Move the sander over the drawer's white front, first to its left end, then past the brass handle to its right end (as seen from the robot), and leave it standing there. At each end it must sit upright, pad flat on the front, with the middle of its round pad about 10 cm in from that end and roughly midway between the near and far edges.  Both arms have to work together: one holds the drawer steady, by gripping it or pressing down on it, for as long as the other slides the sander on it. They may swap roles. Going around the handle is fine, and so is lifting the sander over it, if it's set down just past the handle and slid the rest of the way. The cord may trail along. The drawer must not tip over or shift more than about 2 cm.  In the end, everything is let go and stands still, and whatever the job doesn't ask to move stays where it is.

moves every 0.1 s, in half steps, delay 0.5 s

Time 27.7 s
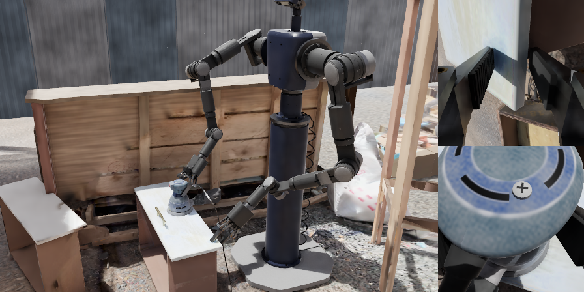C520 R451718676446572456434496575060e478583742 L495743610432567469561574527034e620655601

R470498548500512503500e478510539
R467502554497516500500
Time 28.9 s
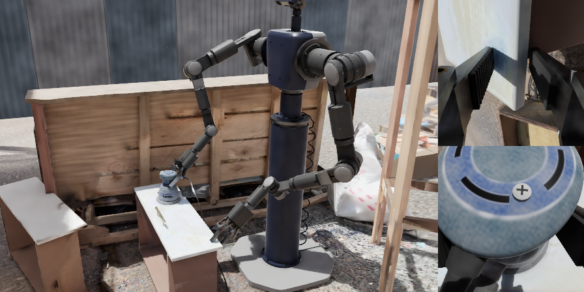C520 R435717704435571473457494590060e468584757 L495743610432567469561574527034e620655601

R467498548500512500500
R471500543498510499500
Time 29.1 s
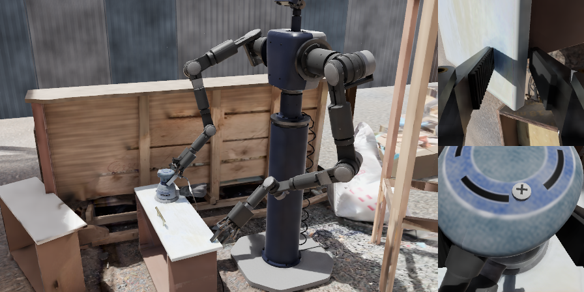C520 R432717709434571476461494592060e467584760 L495743610432567469561574527034e620655601

R473500538497508500500
R482502527497506500500
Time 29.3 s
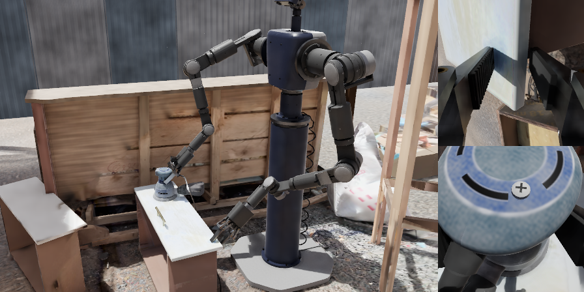C520 R428717714433571479465494593060e466584762 L495743610432567469561574527034e620655601

R489504517496502499500
R495502509
